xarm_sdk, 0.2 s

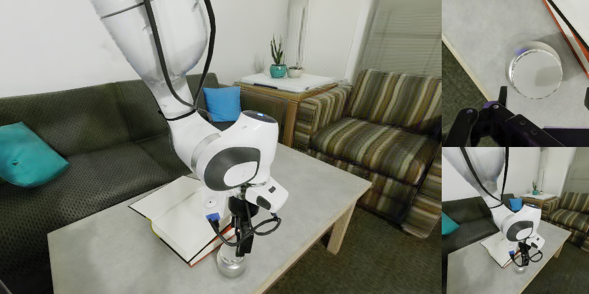R 599 -117 92, -7 8 -99, 70 71 0, 85. Camera 275 -344 574, 67 58 -46, 65 -76 -1
arm.set_servo_cartesian([598.7, -116.9, 92.0, 179.7, -6.2, 135.6])
arm.set_gripper_position(812)

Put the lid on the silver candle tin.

arm.set_servo_cartesian([586.7, -114.9, 139.3, 180.2, -7.0, 135.5])
arm.set_gripper_position(850)
